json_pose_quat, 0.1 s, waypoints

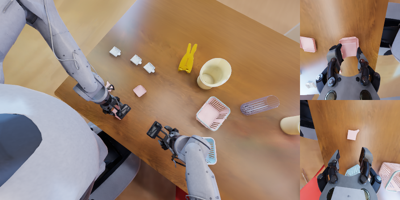R 289 -185 101, -8 41 -91, 98 20 0, 65. L 197 79 69, 4 -34 -94, -99 -14 1, 41. Camera 223 -144 847, 18 18 -97, 73 -68 1
{"right": {"position": [0.289, -0.185, 0.101], "rotation": [0.167, -0.619, -0.755, -0.138], "gripper": 0.065}, "left": {"position": [0.197, 0.079, 0.069], "rotation": [0.117, 0.744, -0.645, 0.131], "gripper": 0.041}}

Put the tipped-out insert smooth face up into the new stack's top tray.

{"right": {"position": [0.289, -0.186, 0.101], "rotation": [0.167, -0.619, -0.755, -0.137], "gripper": 0.066}, "left": {"position": [0.196, 0.078, 0.061], "rotation": [0.117, 0.743, -0.646, 0.131], "gripper": 0.028}}
